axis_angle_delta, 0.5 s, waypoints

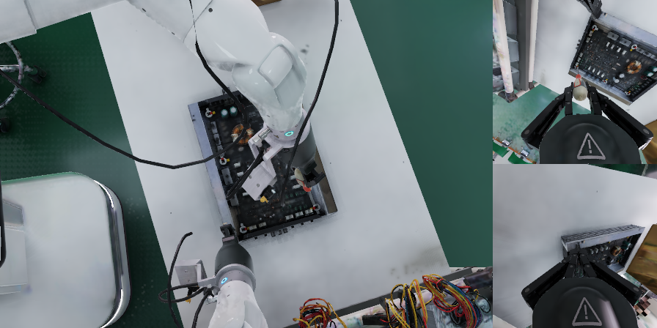R 349 -25 65, 0 41 -91, -15 90 41, 0. L 504 57 213, 18 -21 -96, -54 79 -27, 28. Camera 371 -97 1354, 2 17 -99, 99 -12 0

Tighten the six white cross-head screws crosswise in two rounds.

right position: -0.1 -0.2 -0.2; rotation: -0.66 0.60 -0.44 0.3
left position: -5.8 3.5 3.9; rotation: 0.00 0.30 0.95 42.0; gripper: 0.0
